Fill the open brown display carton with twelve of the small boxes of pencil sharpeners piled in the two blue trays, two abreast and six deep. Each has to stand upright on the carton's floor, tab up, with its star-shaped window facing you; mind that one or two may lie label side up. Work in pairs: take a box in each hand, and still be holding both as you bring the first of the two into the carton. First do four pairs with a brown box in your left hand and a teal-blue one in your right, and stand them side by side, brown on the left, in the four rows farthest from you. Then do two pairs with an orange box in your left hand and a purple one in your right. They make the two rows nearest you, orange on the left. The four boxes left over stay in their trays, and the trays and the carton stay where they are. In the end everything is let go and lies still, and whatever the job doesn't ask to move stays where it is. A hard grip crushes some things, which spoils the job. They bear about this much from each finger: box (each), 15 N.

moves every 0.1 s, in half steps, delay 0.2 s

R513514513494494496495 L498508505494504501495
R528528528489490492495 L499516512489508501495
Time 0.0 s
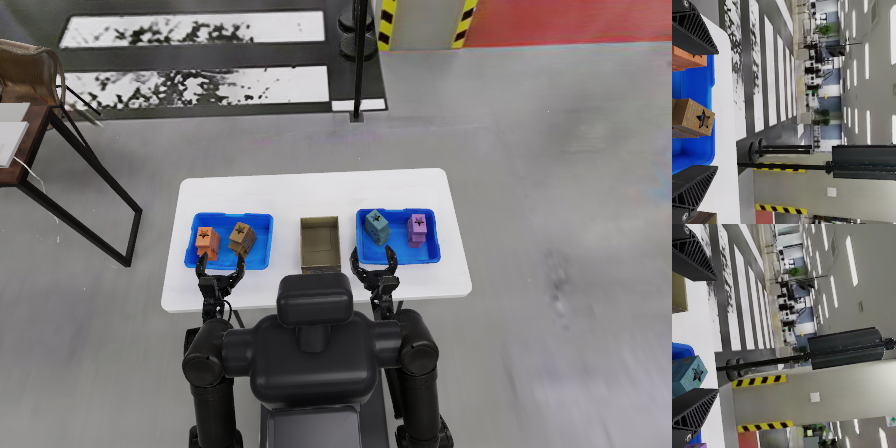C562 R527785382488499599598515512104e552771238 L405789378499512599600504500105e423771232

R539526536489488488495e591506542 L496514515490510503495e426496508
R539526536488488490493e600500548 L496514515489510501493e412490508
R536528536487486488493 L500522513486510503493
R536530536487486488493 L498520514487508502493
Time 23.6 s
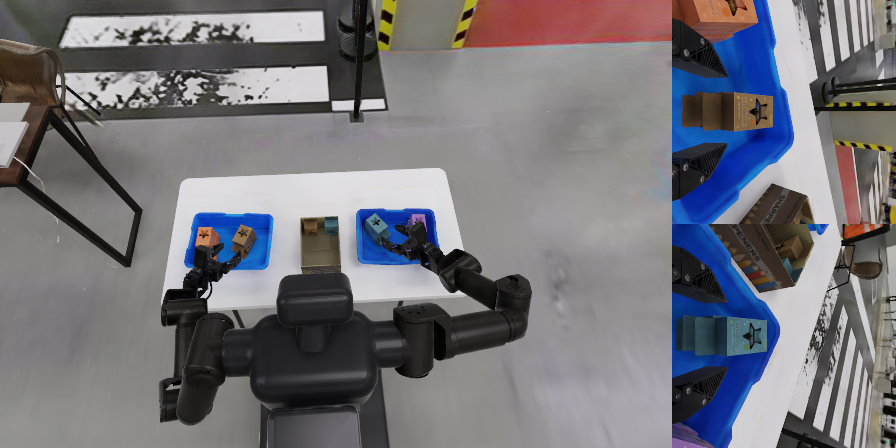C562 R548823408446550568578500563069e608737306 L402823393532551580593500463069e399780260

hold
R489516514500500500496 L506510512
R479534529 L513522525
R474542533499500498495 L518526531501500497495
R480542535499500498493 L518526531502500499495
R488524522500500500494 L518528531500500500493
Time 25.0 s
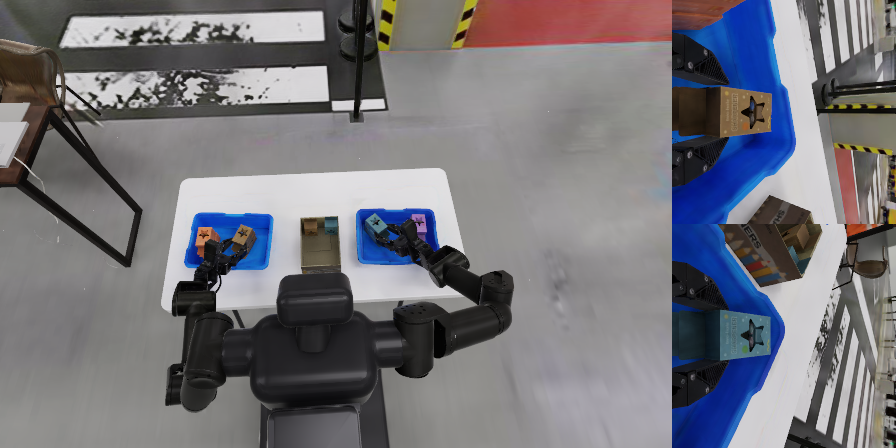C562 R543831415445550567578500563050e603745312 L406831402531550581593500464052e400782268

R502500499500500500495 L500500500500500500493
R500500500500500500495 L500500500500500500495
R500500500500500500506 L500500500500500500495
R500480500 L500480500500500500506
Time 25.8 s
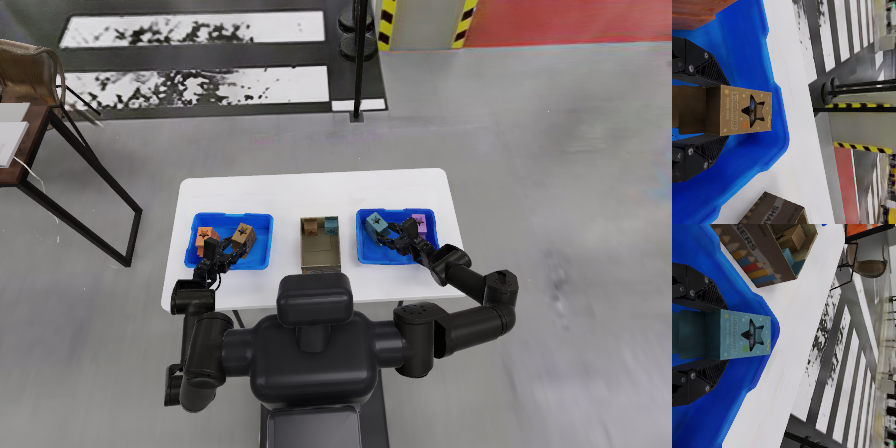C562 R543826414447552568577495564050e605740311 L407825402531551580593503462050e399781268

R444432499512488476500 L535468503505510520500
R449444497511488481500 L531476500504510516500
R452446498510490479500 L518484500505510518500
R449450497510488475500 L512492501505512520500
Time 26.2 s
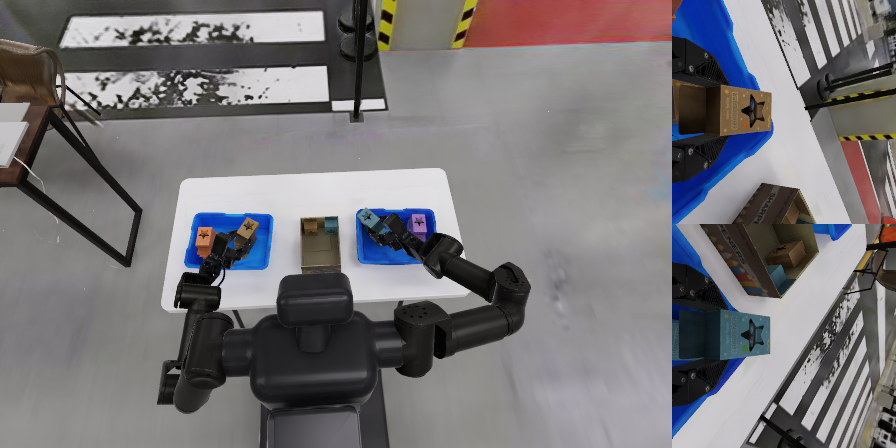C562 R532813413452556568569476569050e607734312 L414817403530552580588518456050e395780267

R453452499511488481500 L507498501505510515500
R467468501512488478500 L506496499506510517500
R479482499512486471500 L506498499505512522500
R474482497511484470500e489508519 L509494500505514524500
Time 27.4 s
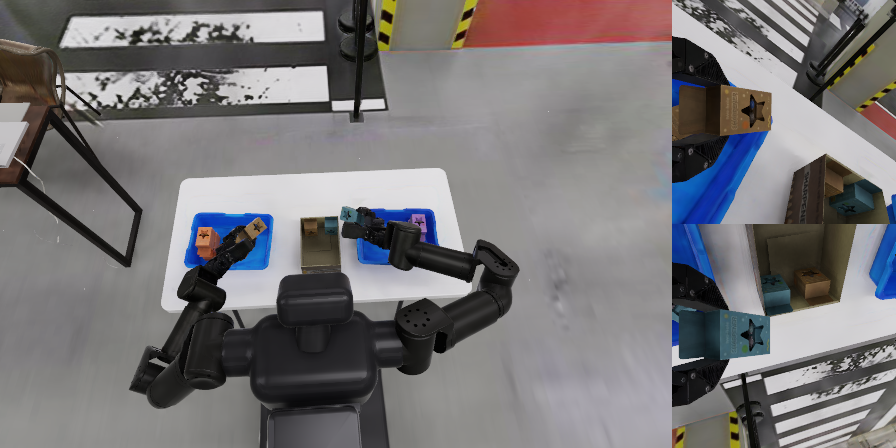C562 R517802412471568568512432573050e600732326 L418814404526556579552560440050e381771271

R473494496504480469500 L511494499505516524500
R475494499506480468500 L512492501505516524500
R476496497503478467500 L511494499505516524500
R478498496503478467500 L512492501505516524500
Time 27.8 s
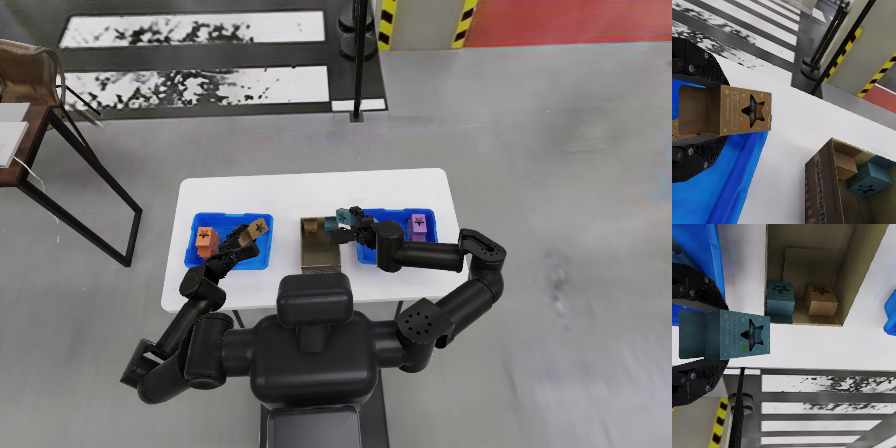C562 R512800412478571566485430570050e593728335 L419813404524558578533571438050e376767274

R479496499503480467500 L511494499505516524500
R481500498502480468500 L510492502505516524500
R481498503502478468500e455460539 L510494502503516523500
R483500502501478466500 L512492501505518522500
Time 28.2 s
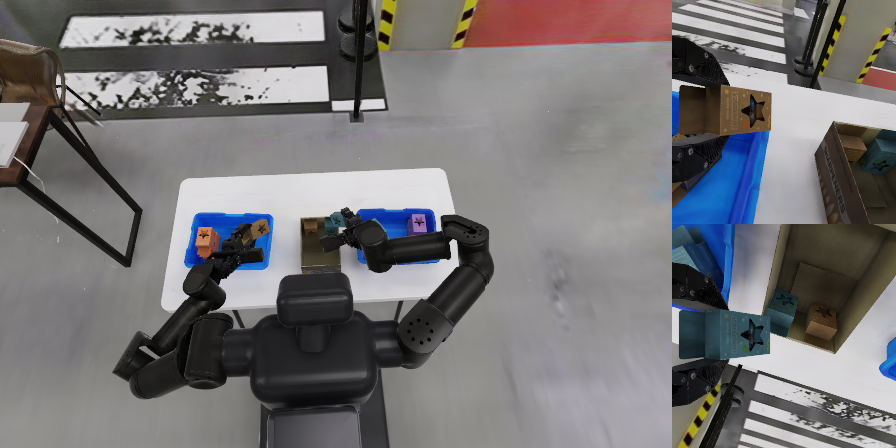C562 R507800410485575564459436565050e584721345 L421812404522559578513577438050e372763277

R480502501502478468500 L512492501505518524500
R479500502500478469500 L509496500504516525500
R482502500499478467500 L510494502504516525500
R481500503500476469500 L510492502505516522500
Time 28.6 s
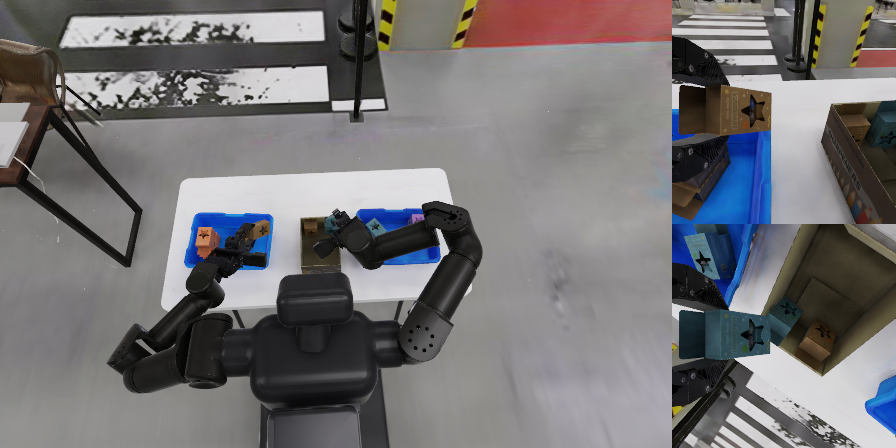C562 R503801410493578562435449557050e574712352 L422811404521560577491579440050e369760280

R481502503498478470500 L510492502505518522500
R482502505497478468500 L509494500504518525500
R482502505497476468500 L507494501504516525500
R484502504498476470500 L509494500503516523500
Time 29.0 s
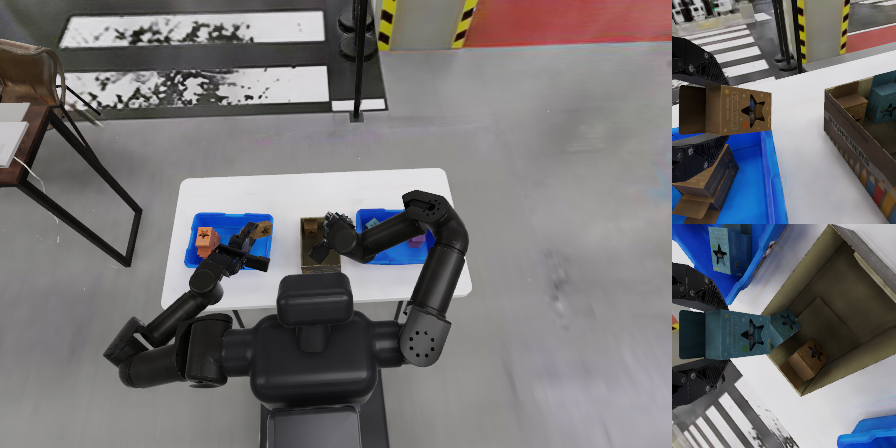C562 R499802409500581559417468545050e562703356 L424810404519562576470578445050e367757284

R482502505496478471500 L507494501503518523500
R481504503494478470500 L508492503505518522500
R482502505494476471500e462492504 L505494502505516522500
R482502505494476471500e469500505 L505496502503516523500
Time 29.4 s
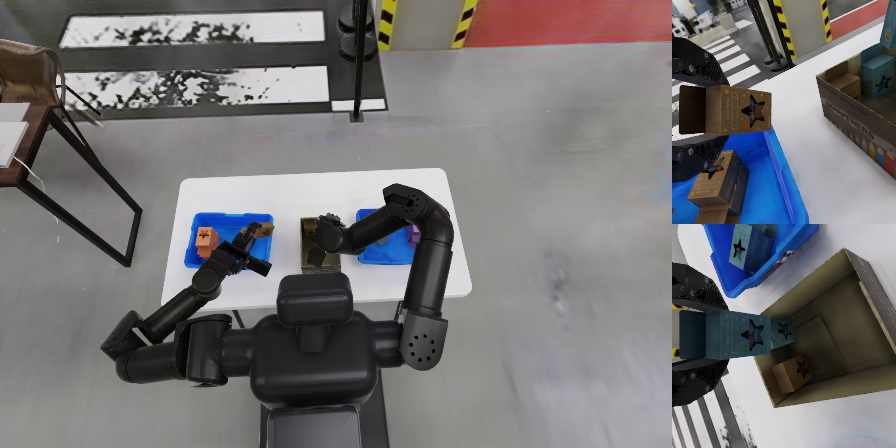C562 R495804409508582556405489530050e551698358 L426808404518563575451572452050e366755287

R481506503494480474500 L505494502502516521500
R484504499495486485500 L504494503503510514500
R490502503495488485500e490512503 L501496502503508514500
R490502503495484480500e490516503 L504498500502512517500
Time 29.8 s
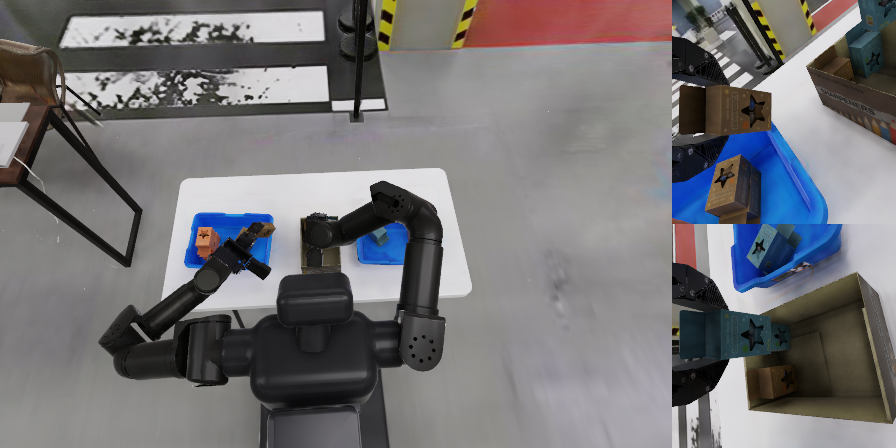C562 R491805408514583554401507515050e544697358 L427807405517564575436565459050e365753289

R486506498495486485500 L505496502501512515500
R486504498493484481500 L503496501502512517500
R487504500490480476500e477518503 L504494503504514521500
R492498506495486485500e498528505 L503496501502510513500
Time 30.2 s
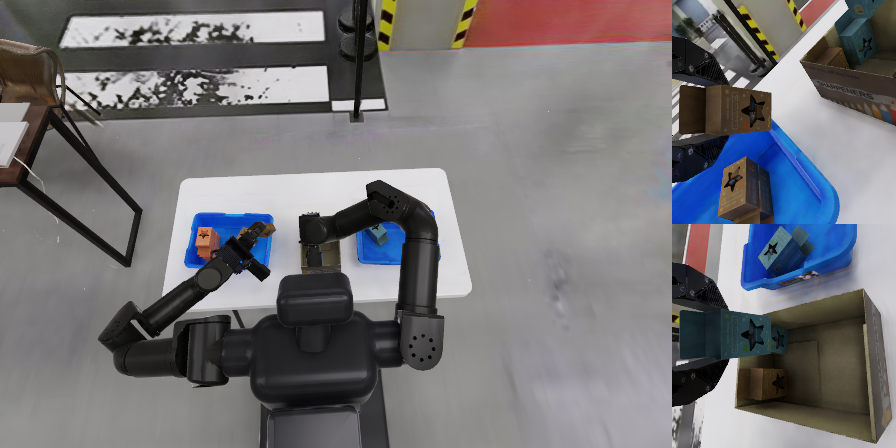C562 R489806408520583552402522502050e541699359 L428807404516565574426557466050e365752291

R494504501
hold
hold
hold
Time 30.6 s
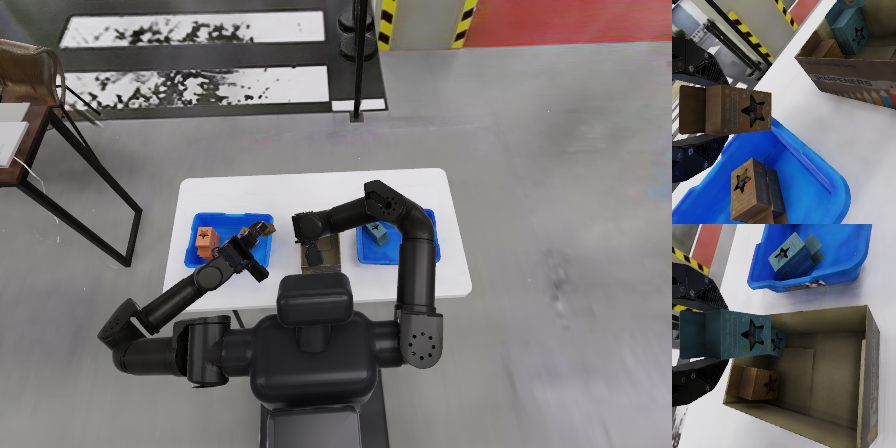C562 R488806409522583551404528496050e539702359 L429806404515565574421553469050e364751292

hold
R498530501
R495560503502500499500
R499550498e501558506
R503550501e511566504
R501564506
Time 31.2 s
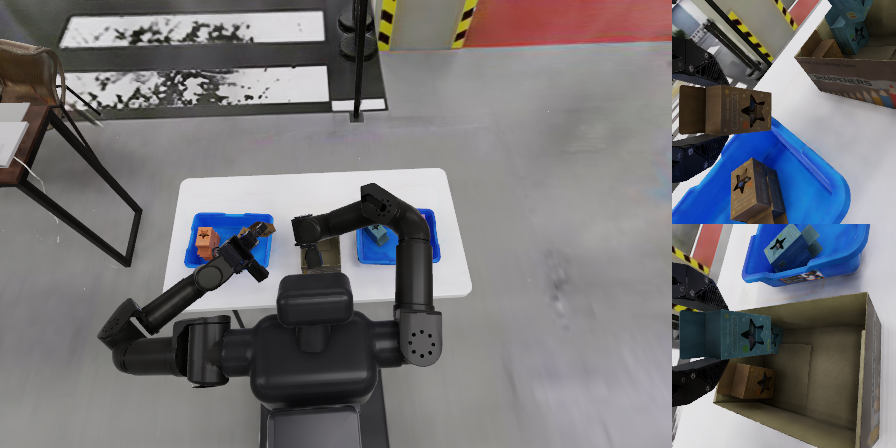C562 R488813409523582553405529495050e538708360 L429806404515565574421553469050e364751292

R500558500
R504552507e501556497
R507556519e505564493
R514554515
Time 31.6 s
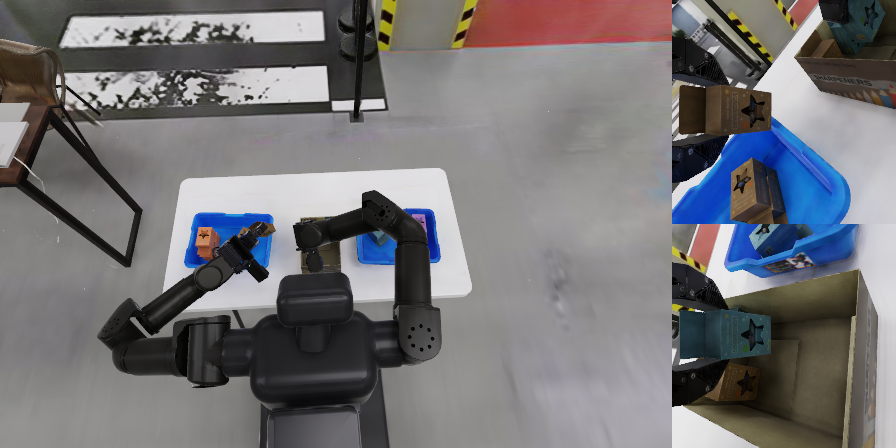C562 R487823412522582553404529495050e538718360 L428806404515565574421553469050e364751292

R509538518
R504520516
R502512508e506530495
R500506504e509524495
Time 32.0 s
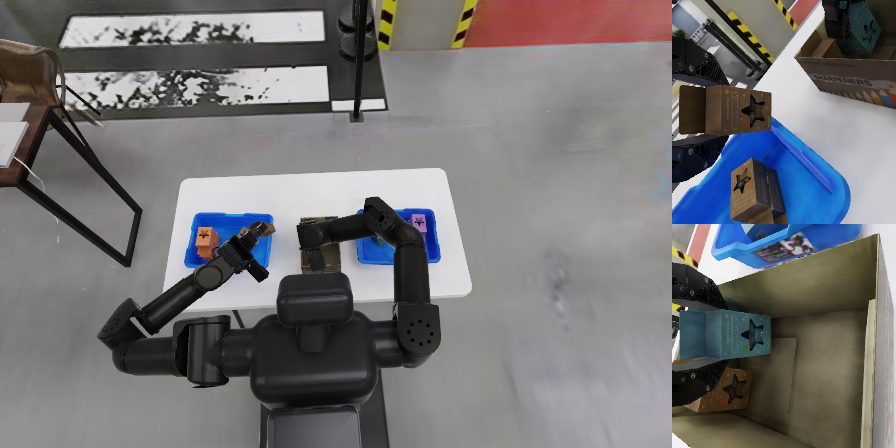C562 R490831415523582552404528496050e538726359 L428806404515565574421553469050e364751292

R501506497
R499500498500500500514
R498500501500500500507
R498496501
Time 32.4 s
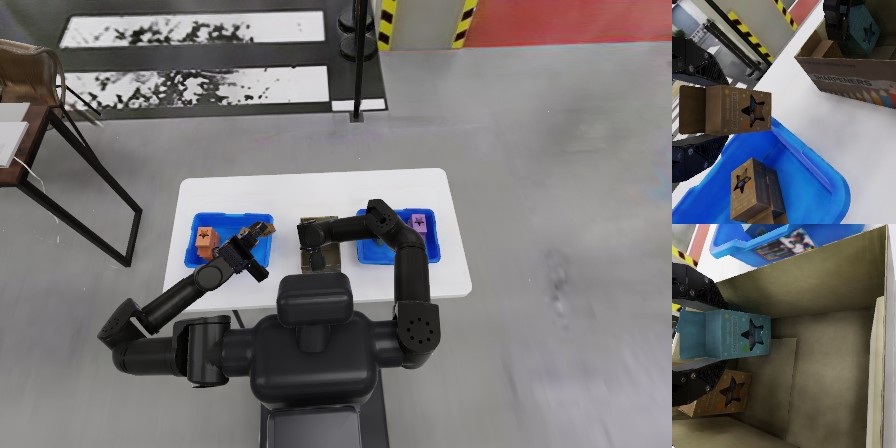C562 R490832416523582552404529496052e539729358 L428806404515565574421553469050e364751292

R498490501e513512498
R497472499e521506498
R498462496
R497442499502502508500
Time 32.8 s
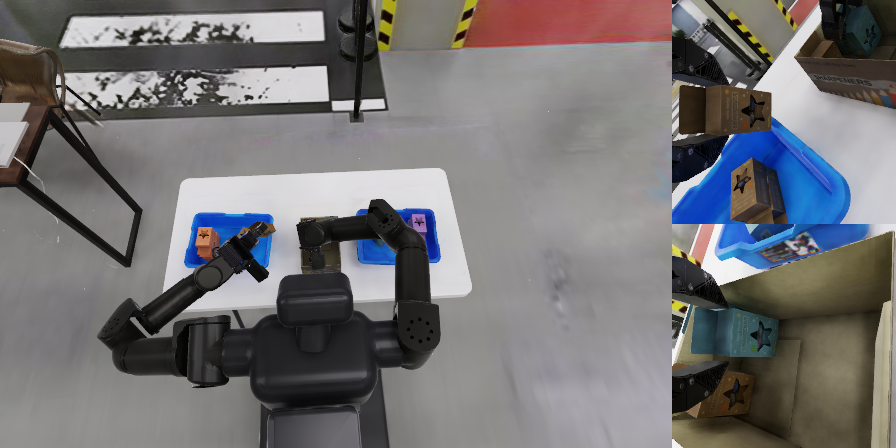C562 R491829416523582552404529496057e542728358 L428806404515565574421553469050e364751292

R504426503506504512500
R504440504506502512500
R522454500506502512500e565492492 L521494503497502508500
R546458497506504512500e586494483 L540490504496504513500
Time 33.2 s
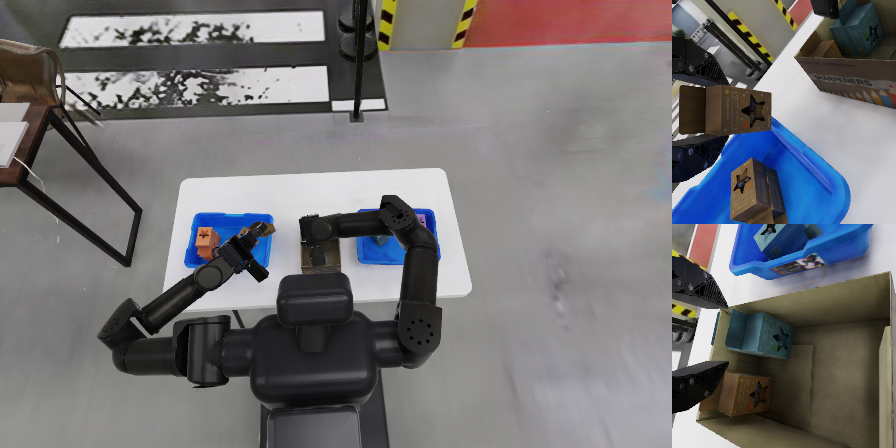C562 R491818416519582554403523499057e551725358 L428806404515565574421553469050e365752293

R546466494505504513500 L548482507498504510500
R542476494505502515500 L553482507499506512500
R548480498507504519500 L564480506496508515500
R556488496505506520512 L571482507495508516500
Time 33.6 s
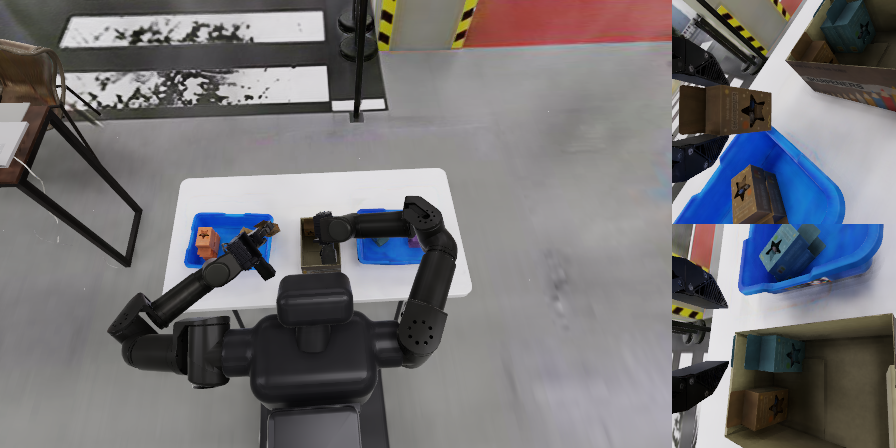C562 R500811415512581557401513502057e566723354 L436805405510569571415543470050e370756299

R557492493505504520512 L571482511496508515500
R556494492505504520510 L570488509495508516500
R557498489505506518500 L570492509495508516500
R555498493505506518500 L565496510495508516500
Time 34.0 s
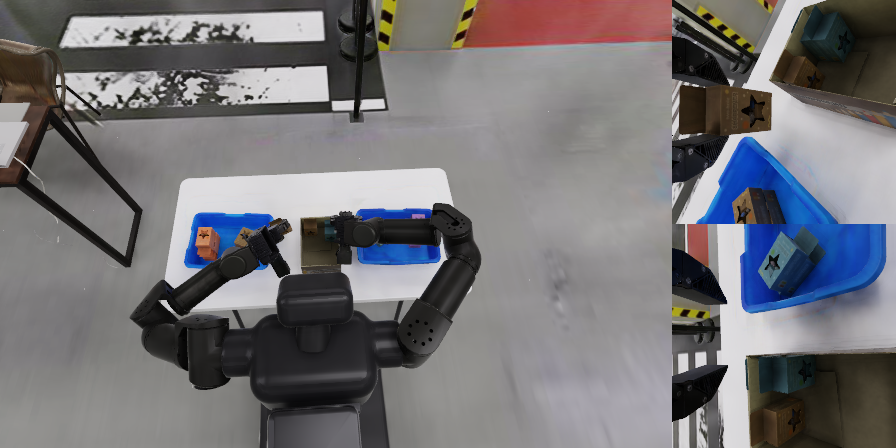C562 R512809415502579561400498505068e582722346 L450803406504574567409531472050e380762310

R554500491503504519500 L559500506493508517500
R550500493503504519500e558510442 L553500507493508517500
R546498494504504521500e550510443 L547502505495508516500
R539498494502504521500 L540504504493508517500
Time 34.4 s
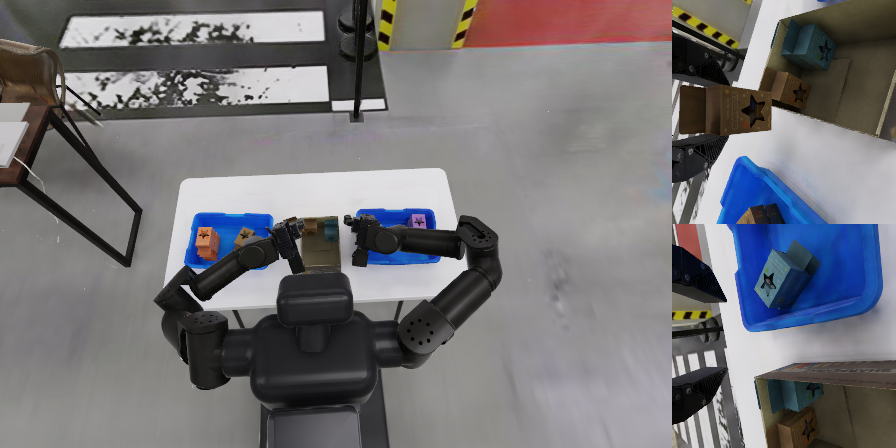C562 R523808414493577564402485509069e594722336 L462803407499577563404517477050e392764321

R536498495503506519500 L538504503493510517500
R529498496503506519500 L534500505492510515500
R529500494502504521500 L531502504490508516500
R519500497502502513500 L520500503496504509500
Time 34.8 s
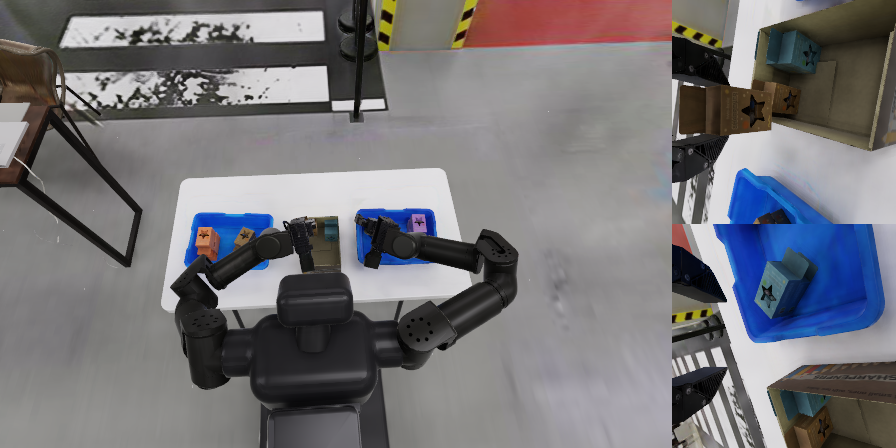C562 R530807414484574566405470511069e602723326 L469804407493581559402504483050e400763329

R517500498501504511500 L517500503496506509500
R513498498501502515500 L516504501493506513500
R517500498501502511500 L517500503496504509500
R515500499501502511500 L514502502496504509500e513476525
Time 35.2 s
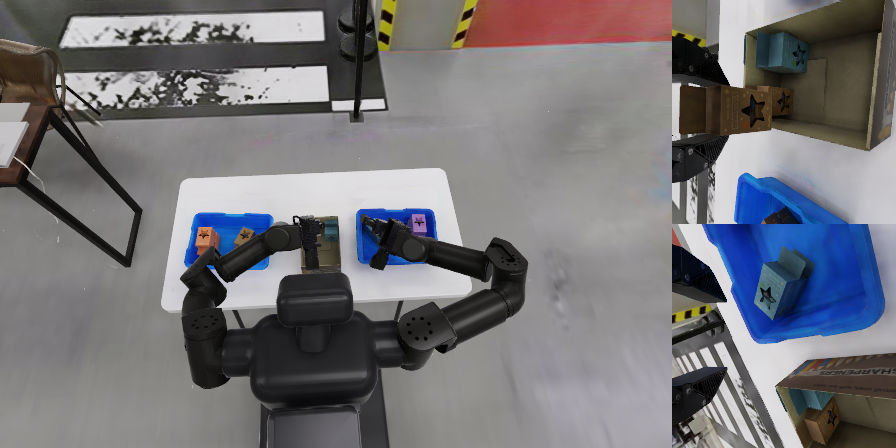C562 R533807413477571567410459512069e606723321 L473805408488582555401495487050e406760334

R513500498500504513500 L513502500494506510500e513468529
R515502499499504512500 L513496503496506509500
R513500500501502515500 L511500504493508513500
R516500501500504518500 L514502502491510513500
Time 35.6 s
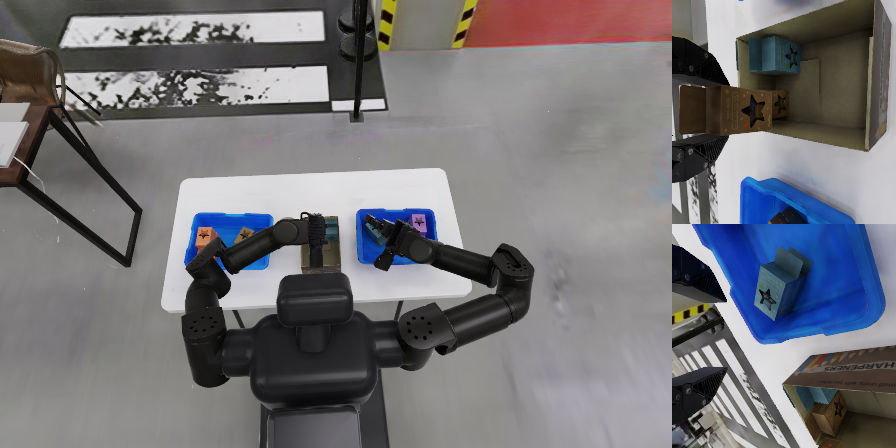C562 R536807413472568567414451513069e608723317 L475805408485584552401488491050e410756339

R513504498499504512500 L510498502496504509500
R506502499 L503498501e501476515
Le495480512
L497496504
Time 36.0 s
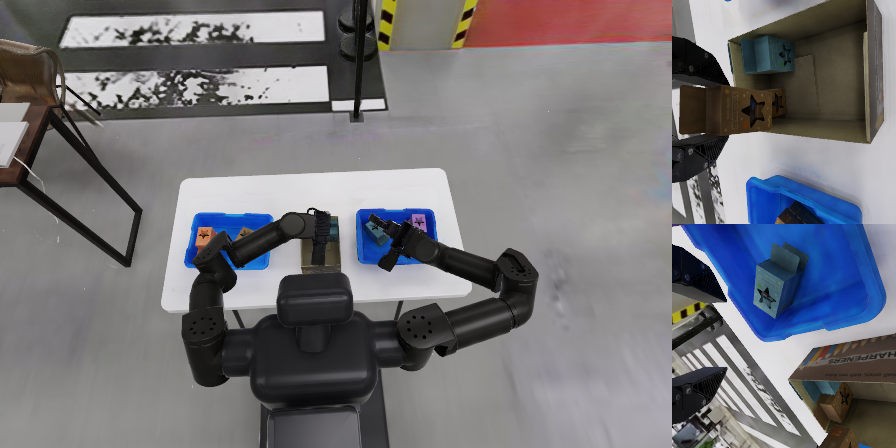C562 R538807413467565568418444514069e609723314 L477806408482585549402482495050e414753342

hold
hold
L502526499503502496500
L499552498505502493500
L494572496
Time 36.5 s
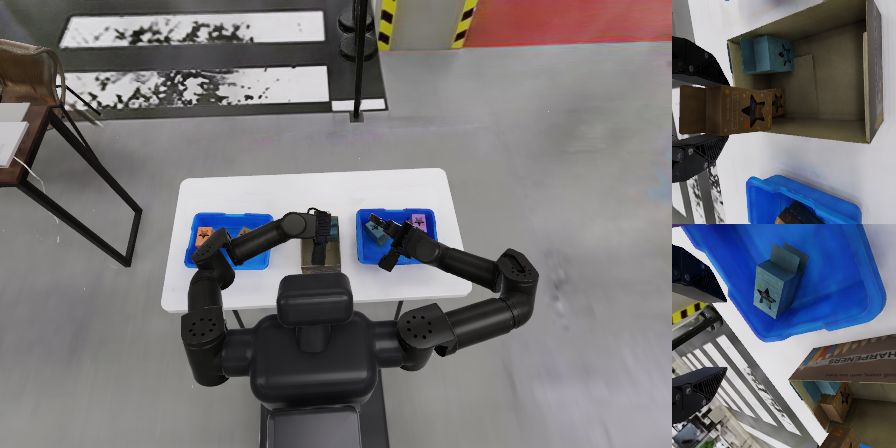C562 R538807413467565568418444514069e609723314 L478807409483584551402483495050e413752342

L497574504
L498556505
L497552508
L499556516e513500504
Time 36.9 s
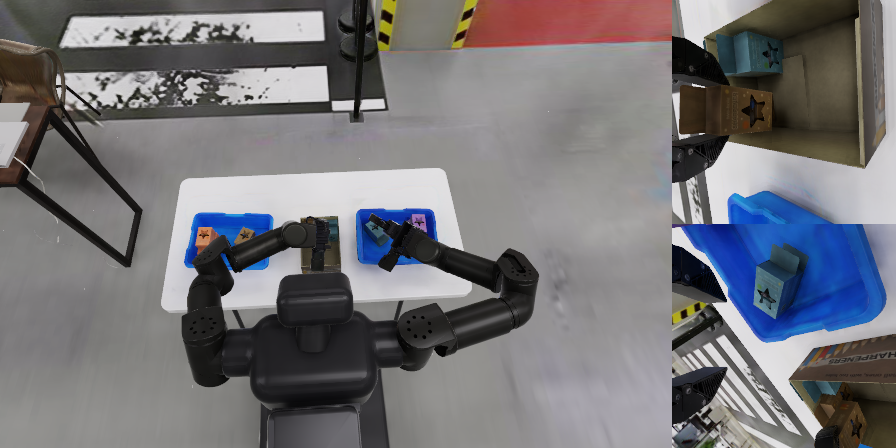C562 R538807413467565568418444514069e609723314 L477820409485584552401485495050e413756340

L496550518e515496508
L494532523
L497516520
L499510512
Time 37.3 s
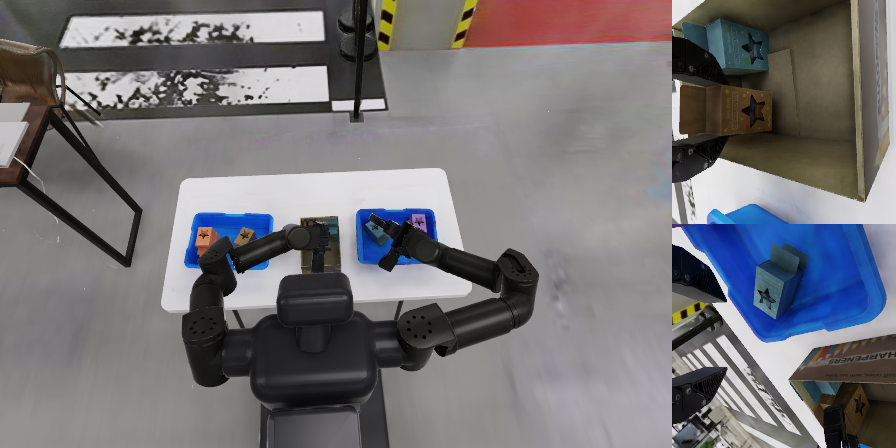C562 R538807413467565568418444514069e609723314 L476830413485584552401485495050e415756340

L501504506
hold
L499500503500500500514
L499500503500500500507
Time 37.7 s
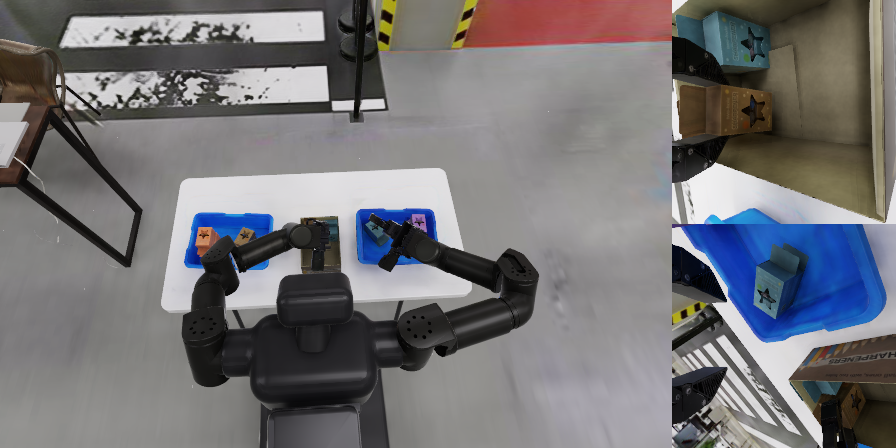C562 R538807413467565568418444514069e609723314 L476831414484584551401485495050e416756341

L501494502
L500490500
R502504499497506508500 L500472500
R504508498493512517500 L500456500
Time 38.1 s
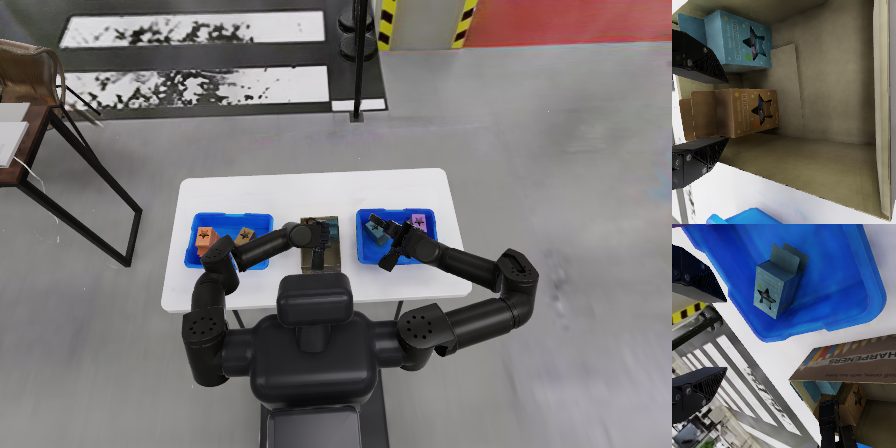C562 R538807413467565568418444514069e609723314 L476830415484584552401485495058e416755341

R507510496491514518500 L497438504504490491500
R506508499493514517500 L494430501506480481500
R504506498496508511500 L493448499505482484500
R504506498496508509500 L471466492505484484500
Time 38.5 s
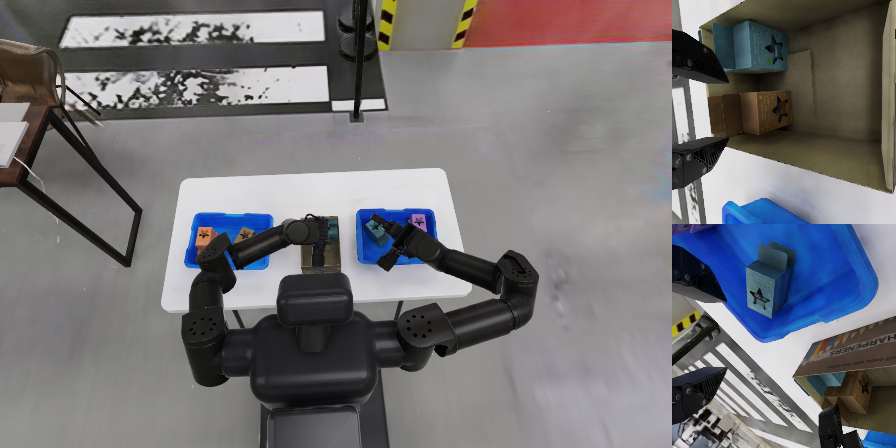C562 R539808412465565568428435525069e609723313 L476819415486584552401491488058e412754340

R504506498494512514500 L446474482506480481500
R504504498496510513500 L441482485504480485500
R505508497494510514500 L460492487504480482500e451508469
R506508499491512518500 L462498488506474477500e454514463
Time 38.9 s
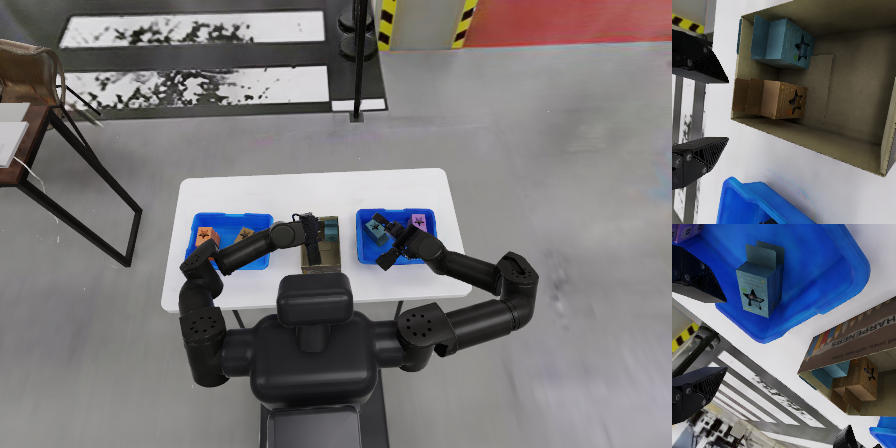C562 R540810412464564568436430532069e609724312 L467813413488583554403502475058e402757335

R506508499491514518500 L459506485507472474512
R505508497492514520500 L461508486507474474512
R505510497492514520500 L460508487505474475510
R508512498491514518500 L460508487505472475500
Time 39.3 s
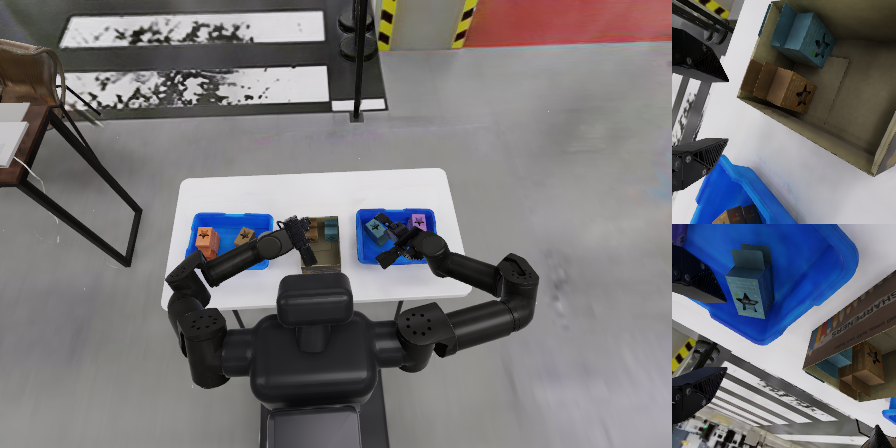C562 R541811411462563568451424543069e610724312 L460813410493582557412521458066e394760327

R505510497489514519500 L460508487504472473500
R505508497490514521500 L461510486504474473500
R505508497492514520500 L460510487504472473500
R505510497491514518500 L461512484503472474500
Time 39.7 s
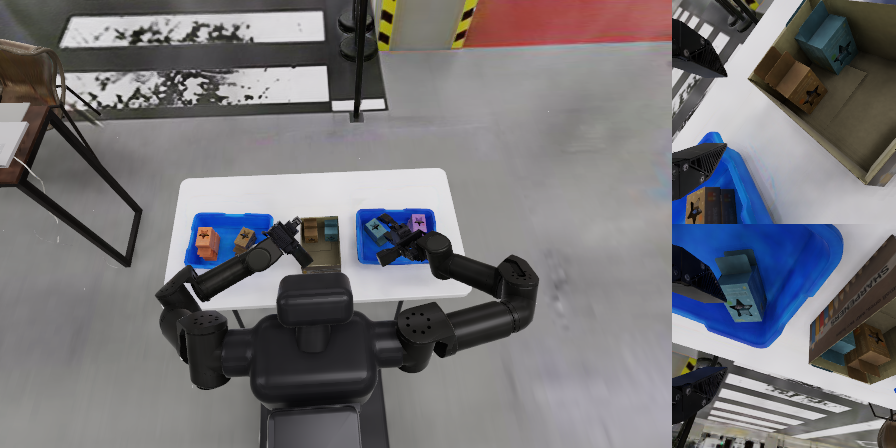C562 R542813411460562568468422553069e610725311 L452814409497581559428539443069e388764317

R504510496489514519500 L459510485503474474500
R504508496490514521500 L460508487503474474500
R505510497492514520500 L460510487502474472500
R505510497489512519500 L460510487502474472500
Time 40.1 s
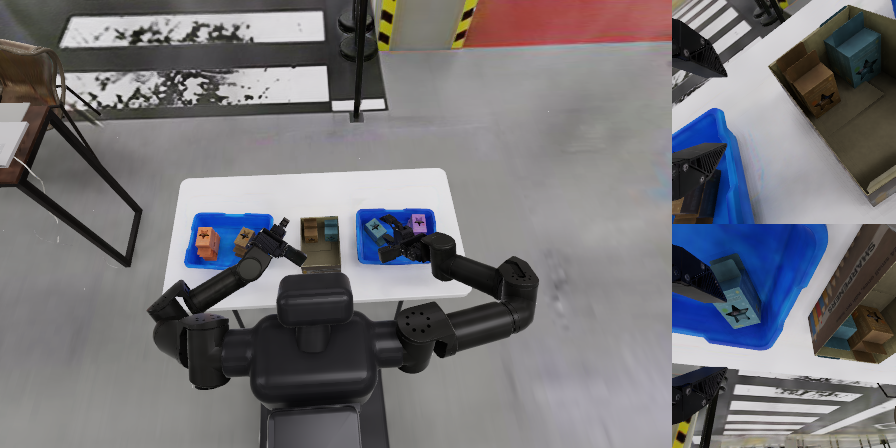C562 R543816410459561568486422561069e610725311 L444815406501579561449553432069e383766308

R503510496489512519500 L455510487500472473500
R504508500492514520500 L460508487502474472500
R503510496490512521500 L460508487502474472500
R501510497489512519500 L457510486500474473500e497512450
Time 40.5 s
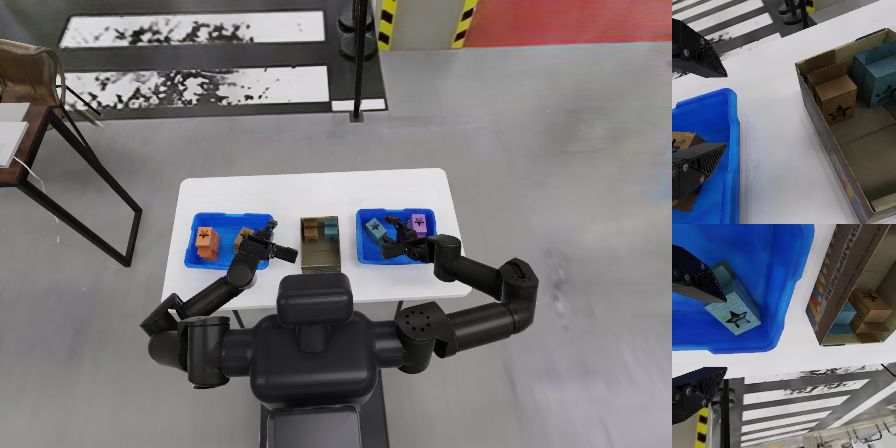C562 R545818410457560568504426567069e610726310 L437817404506577563475563426069e381768299

R502510499489512519500 L458508488500474473500e499512449
R501510497490512521500 L458508488499474471500
R504510498489514519500 L460508487499474471500
R501510497488512520500 L458508488499474471500
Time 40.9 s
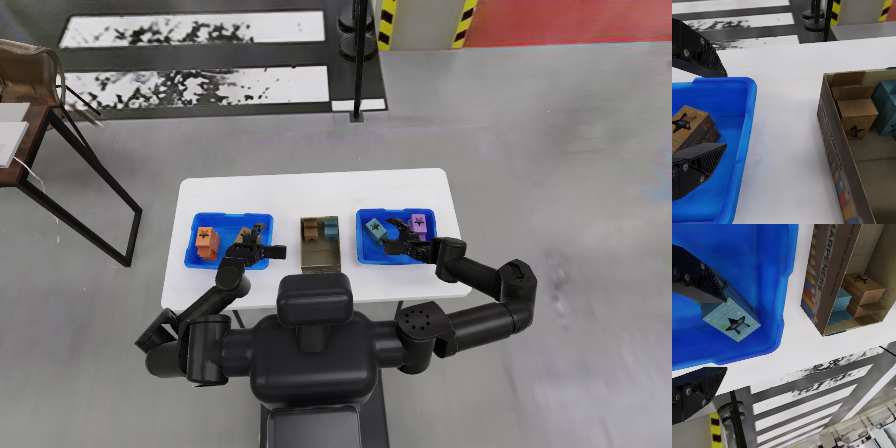C562 R546820409455558568522434572069e610727310 L429819402510576565502565424069e380770289

R499508498490512521500 L460508487498474470500
R504512498489512519500 L456506489499474471500
R501512497488512520500 L458508488499474471500
R499510498488512520500e497516495 L458510488498474470500
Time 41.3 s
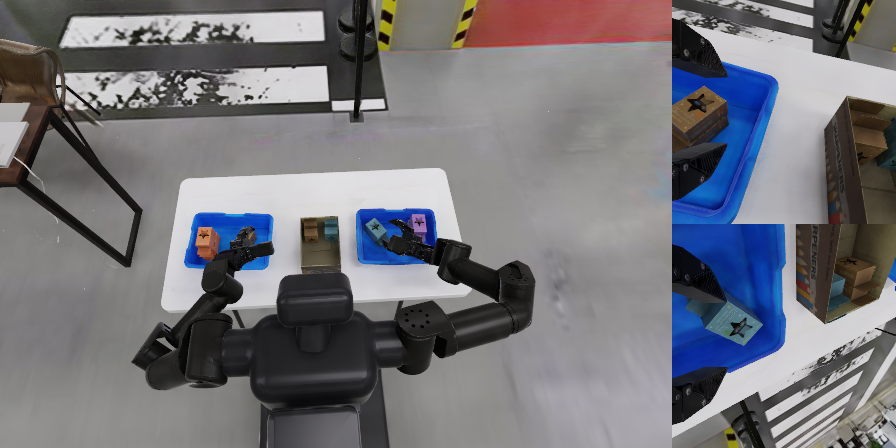C562 R547822409453558567538444574069e609729310 L421820400514573566529561426069e381772280

R499510498489512519500e497518495 L458510488496476471500
R499512498490512521500 L456510489497476472500
R498512496488512522500 L459512489496476471500
R501512497488512520500 L461514489496476471500
